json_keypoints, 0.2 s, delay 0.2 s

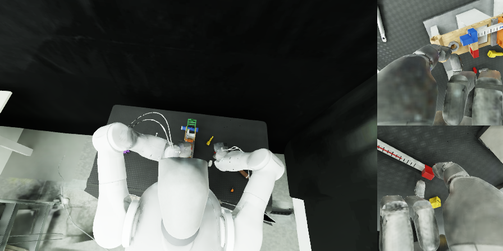R 443 -188 22, 0 -1 -100, -98 20 0, 25, tips -42 -80 196, -39 -111 195, -21 -77 97, -3 -80 91, 17 -87 79. L 376 24 145, 26 11 -96, 45 -89 2, 3, tips -39 94 187, -38 102 188, -20 80 100, 0 82 92, 19 85 84. Camera 52 -12 1242, 43 2 -90, 10 -99 2
{"right": {"points": [442.5, -187.1, 142.0, 464.7, -192.7, 22.1, 420.7, -183.7, 21.9], "thumb": [-41.9, -79.9, 195.8], "index": [-38.6, -110.8, 194.8], "middle": [-21.3, -76.7, 97.2], "ring": [-2.9, -80.1, 91.4], "little": [17.1, -86.8, 79.3]}, "left": {"points": [344.7, 10.3, 259.6, 381.6, 13.3, 144.9, 371.2, 34.2, 144.4], "thumb": [-38.7, 93.9, 187.5], "index": [-38.1, 102.5, 187.7], "middle": [-20.3, 79.6, 100.4], "ring": [0.0, 81.9, 91.5], "little": [19.0, 85.4, 84.0]}}

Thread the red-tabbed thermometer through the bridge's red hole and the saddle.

{"right": {"points": [442.5, -186.5, 132.1, 464.3, -191.7, 12.2, 421.4, -183.0, 12.0], "thumb": [-42.0, -79.8, 195.8], "index": [-38.4, -110.3, 194.6], "middle": [-21.4, -76.8, 97.0]}, "left": {"points": [344.8, 9.9, 259.6, 381.7, 13.0, 144.8, 371.1, 34.1, 144.4], "thumb": [-38.7, 93.9, 187.4], "ring": [0.0, 81.9, 91.6], "little": [18.9, 85.4, 83.9]}}
